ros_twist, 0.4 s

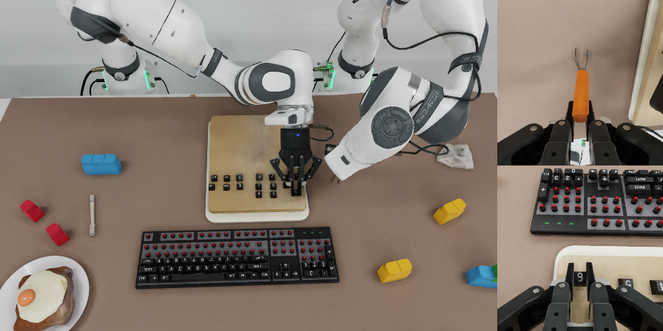R 553 126 58, 73 1 -68, 2 -100 1, 16. L 484 257 102, -47 6 -88, -18 -98 4, 14. Camera 1059 -31 876, -58 4 -81, 4 100 2

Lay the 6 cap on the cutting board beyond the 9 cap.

right_twist: {linear: {x: 0.000, y: -0.003, z: -0.005}, angular: {x: 0.00, y: 0.00, z: 0.00}}
right_gripper: {position: 0.006}
left_twist: {linear: {x: 0.002, y: -0.003, z: 0.000}, angular: {x: -0.01, y: -0.01, z: 0.01}}
left_gripper: {position: 0.000}
